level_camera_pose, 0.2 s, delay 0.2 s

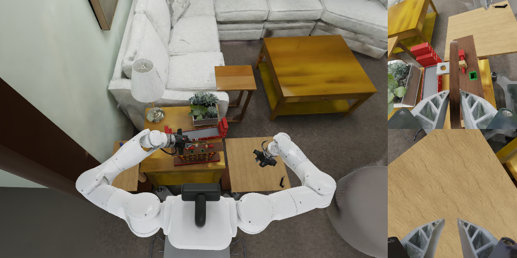R 408 1252 466, -13 99 0, -80 -11 59, 23. L -31 1087 527, 66 70 28, 9 30 -95, 10. Camera 1389, -1 87 50, 100 1 0
R602813366487599500420489559023 L492772382566570528509530405010

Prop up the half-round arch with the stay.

R614819361490600500418492556023 L493779376569570521510520402000
